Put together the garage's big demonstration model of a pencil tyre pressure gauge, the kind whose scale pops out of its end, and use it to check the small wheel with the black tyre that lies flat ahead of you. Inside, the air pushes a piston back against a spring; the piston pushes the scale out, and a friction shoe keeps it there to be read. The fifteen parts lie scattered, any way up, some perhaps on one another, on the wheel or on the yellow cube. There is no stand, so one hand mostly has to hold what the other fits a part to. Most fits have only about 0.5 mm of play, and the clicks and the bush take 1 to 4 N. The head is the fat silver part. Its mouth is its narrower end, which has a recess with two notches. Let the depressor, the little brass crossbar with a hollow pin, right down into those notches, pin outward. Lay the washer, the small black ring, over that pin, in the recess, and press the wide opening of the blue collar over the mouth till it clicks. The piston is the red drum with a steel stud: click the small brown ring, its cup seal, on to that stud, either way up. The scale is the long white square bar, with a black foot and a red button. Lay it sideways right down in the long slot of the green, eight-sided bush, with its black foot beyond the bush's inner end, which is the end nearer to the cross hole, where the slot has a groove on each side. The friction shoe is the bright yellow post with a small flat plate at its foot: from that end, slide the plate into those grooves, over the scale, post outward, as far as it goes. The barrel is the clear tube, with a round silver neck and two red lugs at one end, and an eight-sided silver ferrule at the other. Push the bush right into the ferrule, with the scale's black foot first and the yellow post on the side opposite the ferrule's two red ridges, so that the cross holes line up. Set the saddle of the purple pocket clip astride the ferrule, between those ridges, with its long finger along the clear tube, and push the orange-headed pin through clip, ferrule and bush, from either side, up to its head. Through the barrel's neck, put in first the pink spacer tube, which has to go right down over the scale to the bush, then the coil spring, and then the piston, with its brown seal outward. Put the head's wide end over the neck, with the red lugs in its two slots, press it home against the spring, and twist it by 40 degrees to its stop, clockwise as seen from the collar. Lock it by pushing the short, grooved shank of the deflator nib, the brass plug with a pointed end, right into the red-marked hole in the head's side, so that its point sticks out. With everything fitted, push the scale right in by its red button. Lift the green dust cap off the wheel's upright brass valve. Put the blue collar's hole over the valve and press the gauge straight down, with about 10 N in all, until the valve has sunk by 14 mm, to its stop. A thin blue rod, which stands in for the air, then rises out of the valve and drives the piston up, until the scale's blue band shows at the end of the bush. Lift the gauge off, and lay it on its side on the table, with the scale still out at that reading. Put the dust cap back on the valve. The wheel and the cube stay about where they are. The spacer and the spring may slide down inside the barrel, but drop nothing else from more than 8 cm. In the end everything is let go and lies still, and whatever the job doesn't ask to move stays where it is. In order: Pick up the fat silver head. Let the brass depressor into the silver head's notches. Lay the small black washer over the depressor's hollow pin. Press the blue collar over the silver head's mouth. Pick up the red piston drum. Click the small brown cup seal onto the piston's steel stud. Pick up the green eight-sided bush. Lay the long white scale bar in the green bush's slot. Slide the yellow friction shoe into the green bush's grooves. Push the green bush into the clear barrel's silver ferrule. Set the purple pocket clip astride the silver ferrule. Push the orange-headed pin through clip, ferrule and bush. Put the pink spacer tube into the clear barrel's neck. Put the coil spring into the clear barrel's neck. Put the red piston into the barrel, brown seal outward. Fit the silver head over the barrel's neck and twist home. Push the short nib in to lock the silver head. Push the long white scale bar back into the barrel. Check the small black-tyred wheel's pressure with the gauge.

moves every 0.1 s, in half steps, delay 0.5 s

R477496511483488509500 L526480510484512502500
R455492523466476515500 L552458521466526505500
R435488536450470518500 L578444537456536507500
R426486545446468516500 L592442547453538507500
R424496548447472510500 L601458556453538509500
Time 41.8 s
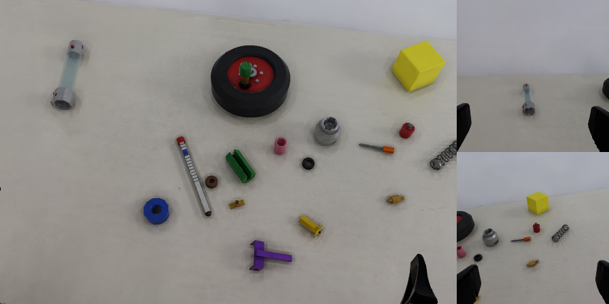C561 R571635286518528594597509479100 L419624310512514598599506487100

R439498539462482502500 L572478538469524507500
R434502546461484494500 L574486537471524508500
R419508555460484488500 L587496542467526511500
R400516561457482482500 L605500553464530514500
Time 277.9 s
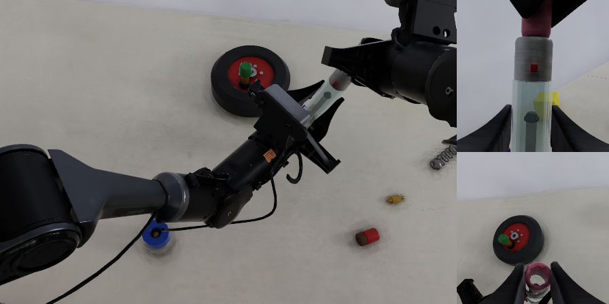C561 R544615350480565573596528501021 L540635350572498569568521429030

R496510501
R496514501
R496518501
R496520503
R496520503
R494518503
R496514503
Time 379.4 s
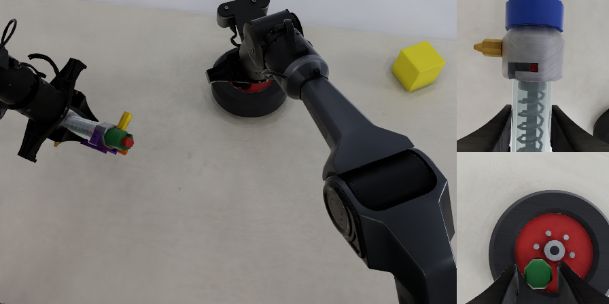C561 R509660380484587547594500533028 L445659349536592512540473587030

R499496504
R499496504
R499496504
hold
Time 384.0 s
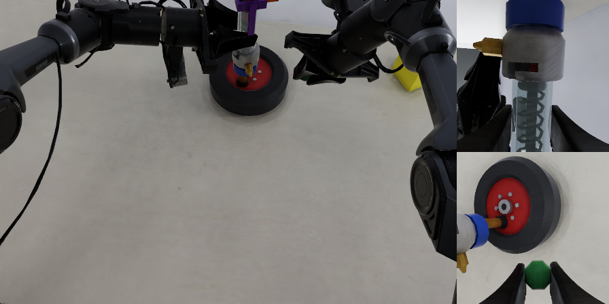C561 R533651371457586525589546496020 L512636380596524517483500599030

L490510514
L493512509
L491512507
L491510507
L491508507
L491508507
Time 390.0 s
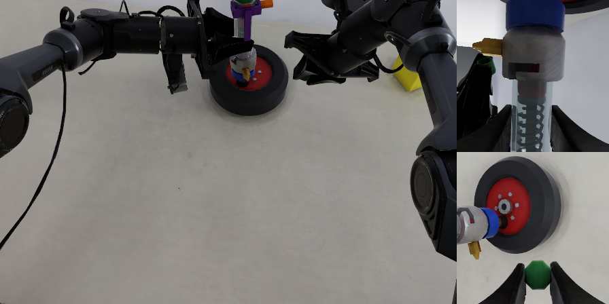C561 R533651371457586525589546496020 L511641383596523518481502598030

L495552495494500511490
L495548497493500509490
L495548497493500509490
L495548497493500509490
L495548497493500509490
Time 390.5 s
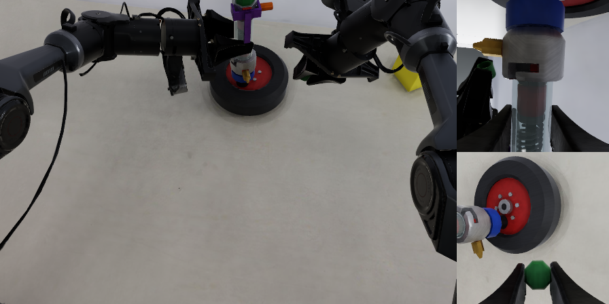C561 R533651371457586525589546496020 L511642383596523518481502598030

L495538497495500509490
L497526496495500507490
L499518496497500505490
L501510496
L501502496
L503494495498500502490
L503486495
L503480495502502502490
L503474495
L503466495504502499490
L504460497
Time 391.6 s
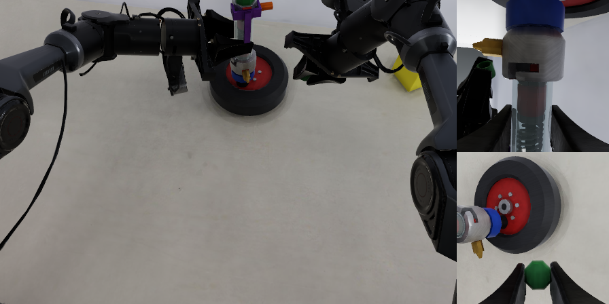C561 R533651371457586525589546496020 L511642383596523518481503598030

L505454495
L505448495
L505444495506502497490
L505440495506502497490
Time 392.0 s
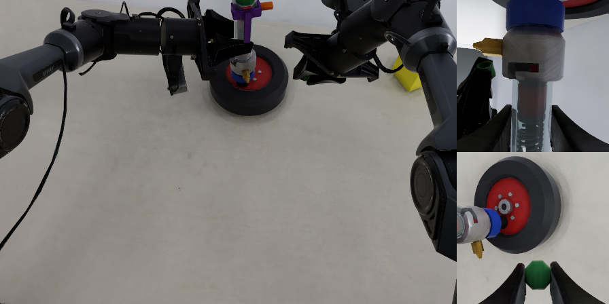C561 R533651371457586525589546496020 L511642383595524518481503598030

L505436495506502497490
L503424495506502497490
L501408496505502495490
L501392496507504495490
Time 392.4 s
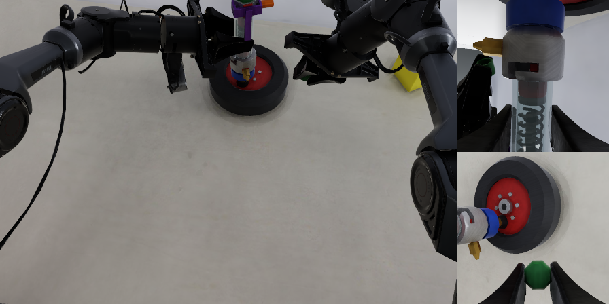C561 R533651371457586525589546496020 L511641383595524518480503598030

L501380496509504493490
L501390496509504493490
L501398494510502488490
L501402494512502488490
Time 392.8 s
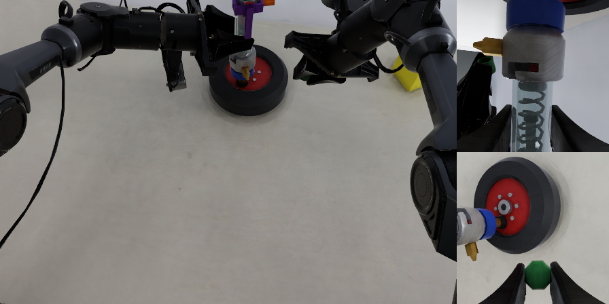C561 R533651371457586525589546496020 L511640383594527518480504598030

L503406493512504488490
L505410493510504486490
L505412493510504486490
L505420493510504488490
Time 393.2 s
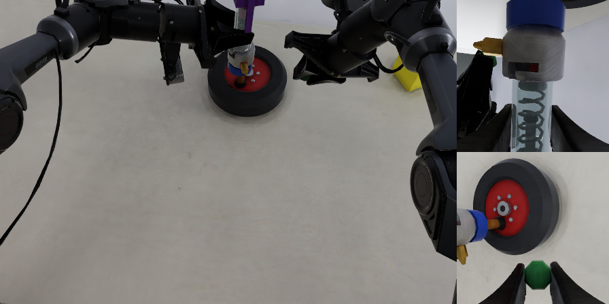C561 R533651371457586525589546496020 L511637383594530518480505598030

L505440495507502491490
L504470497503500493490
L502494500
L500508502
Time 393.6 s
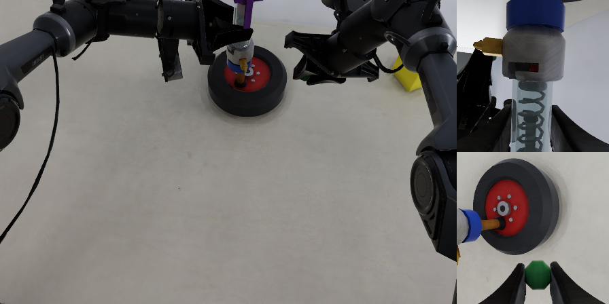C561 R533651371457586525589546496020 L510634383594529518480504598030

L500512500
L500510500
L500510500
L500510500
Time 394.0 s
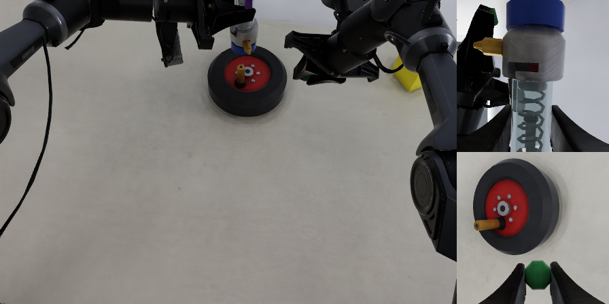C561 R533651371457586525589546496020 L511624382596523518481501598030

L500508500
L500506502
L502504502
hold
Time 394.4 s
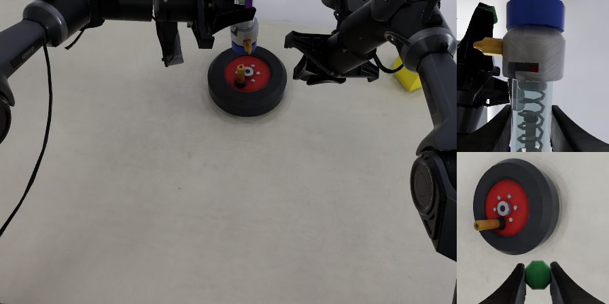C561 R533651371457586525589546496020 L511624382596523518481501598030

hold
hold
hold
hold
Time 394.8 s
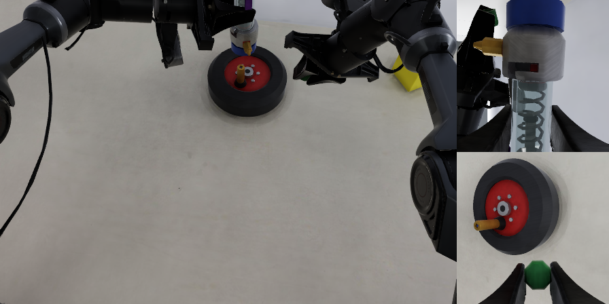C561 R533651371457586525589546496020 L511625382596523518481501598030

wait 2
L507504467514514514490
L516510433526526528490
L515518411538536539490
L513522397543544544490
L501530401543544546490
L488538409544544548490
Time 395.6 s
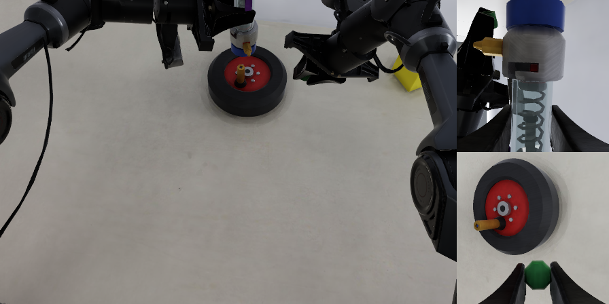C561 R533651371457586525589546496020 L511626382595524518481501598030

L474546423542542550490
L466550432542540550490
L457554444542540550490
L450556451542540550490
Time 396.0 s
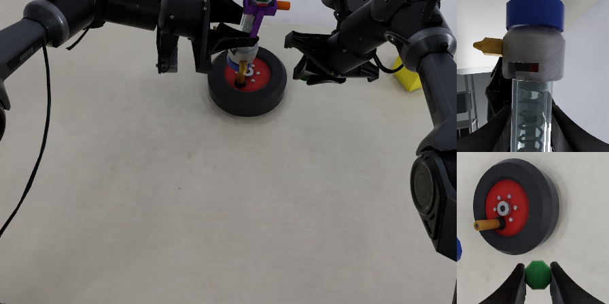C561 R533651371457586525589546496020 L513629369591542507503478598030

L443556460542542550490
L438556465540542551490
R481492509510492488490 L431554474540542551490
R462484518521486477490 L428554480538542553490
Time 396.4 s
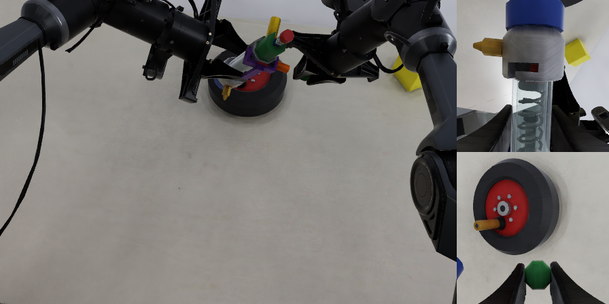C561 R533651371457586525589546496020 L509636359578563500531462587030

R440480531531478463490 L424552489538544553490
R426476543540472456490 L422550493536544553490
R416484549546470453490 L419548500534546554490
R412498550546470453490 L416546508534546554490
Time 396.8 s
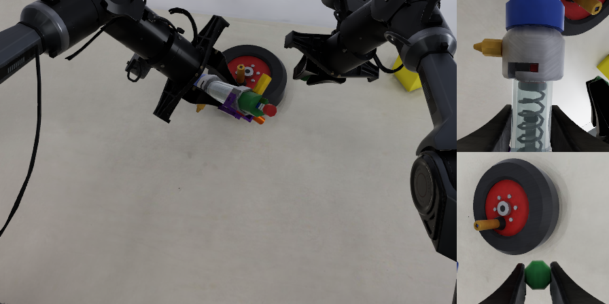C561 R532651371457587525589545496020 L500644352559581499559458569030

R426518543537476460490 L417542514535548555490
R439528537528480468490 L416540519533550556490
R468534527517488481490 L419536524531552556490
R493536521511496490490 L420534530528554554490
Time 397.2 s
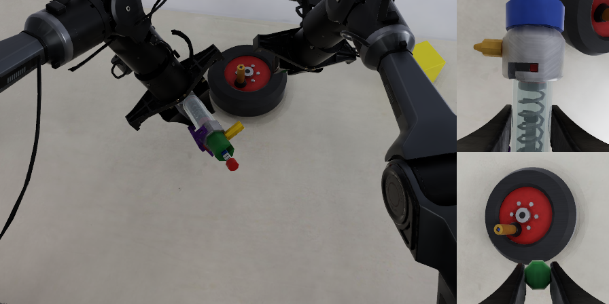C561 R520647375471589536595524518020 L489653350536593502583468546030

R505532518506500497490 L422534534526554555490
R508532513 L422536534525556557490
R508524511 L424538536519556558490
R507520509 L426540535517556558490
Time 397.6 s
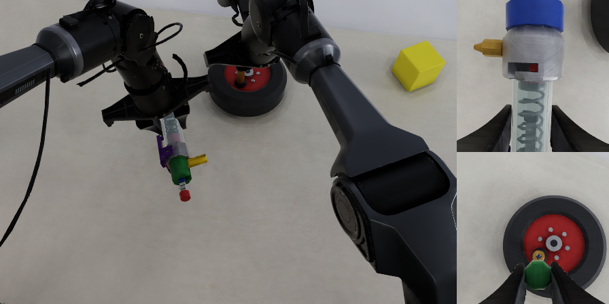C561 R507650378481587546594502535020 L477659350510599509597488520030

R507514509 L431540537513556559490
R507514509 L435538536511556557490
R507514509 L450544532507548547490
R507514509 L463550526505536536490
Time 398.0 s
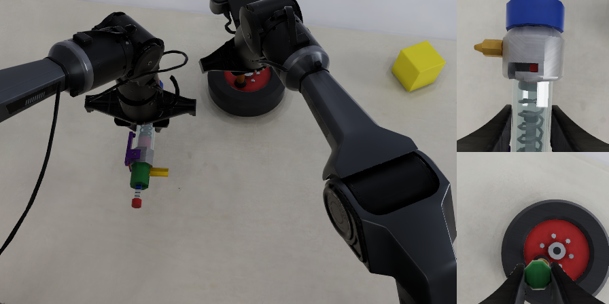C561 R507653379481586547593501536020 L466664354488597519599513493030

R507512507 L478544517506524523490
R507508505 L488536512504516516490
R507502503 L491520509503512510490
R504500501 L491508507503510510490
